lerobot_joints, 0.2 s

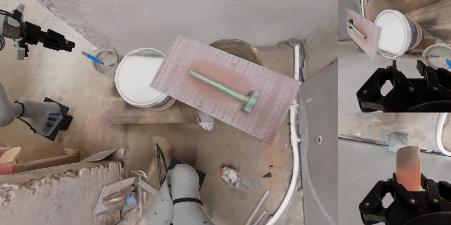R joints -98 42 -23 -113 93 112 -140, -137 -1086 156, 65 -54 -54, 69 71 12, 59. L joints -36 -35 5 -149 -35 141 -28, 373 172 508, 20 -60 -77, -24 73 -64, 56. Camera 232 -503 1150, 7 24 -97, 40 -90 -19
{"right_j1.pos": -97.8, "right_j2.pos": 41.6, "right_j3.pos": -23.2, "right_j4.pos": -112.8, "right_j5.pos": 92.5, "right_j6.pos": 111.8, "right_j7.pos": -139.7, "right_grip.pos": 67, "left_j1.pos": -36.4, "left_j2.pos": -34.9, "left_j3.pos": 5.3, "left_j4.pos": -149.1, "left_j5.pos": -35.4, "left_j6.pos": 140.6, "left_j7.pos": -27.9, "left_grip.pos": 63}

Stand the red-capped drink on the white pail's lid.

{"right_j1.pos": -92.4, "right_j2.pos": 26.2, "right_j3.pos": -23.1, "right_j4.pos": -130.9, "right_j5.pos": 92.1, "right_j6.pos": 113.2, "right_j7.pos": -145.3, "right_grip.pos": 67, "left_j1.pos": -36.4, "left_j2.pos": -34.9, "left_j3.pos": 5.3, "left_j4.pos": -149.1, "left_j5.pos": -35.4, "left_j6.pos": 140.6, "left_j7.pos": -27.9, "left_grip.pos": 63}
